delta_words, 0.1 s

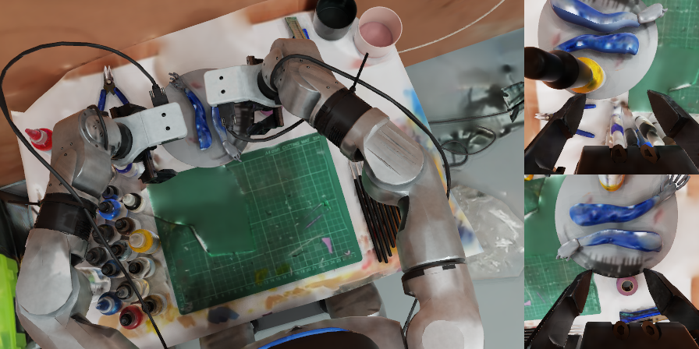R -22 798 231, -36 93 -8, -14 3 99, 71. L -151 796 171, 39 91 12, 31 0 -95, 82. Camera 866, 0 99 16, 100 0 0

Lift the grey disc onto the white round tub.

R left 8 up 4 away 5 tipaway 1 ccw 1 close 1 L right 6 up 1 away 4 cw 1 tipright 1 open 1
